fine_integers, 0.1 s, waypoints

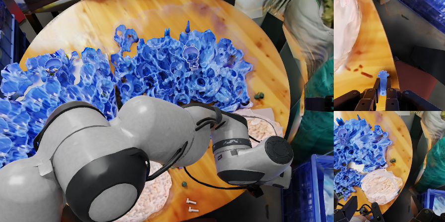R 353 -360 410, 48 2 -88, 0 -100 -2, 88. L 255 -250 19, -1 -1 -100, -92 -39 2, 13. Camera 73 18 965, 44 -2 -90, -4 -100 0
35324,-35975,40957,-30265,23,-7769,8840,25505,-25012,1942,26030,-17244,-43,1331

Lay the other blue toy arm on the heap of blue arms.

35323,-35976,40956,-30265,23,-7768,8840,32804,-18899,6082,29414,-10967,-72,0
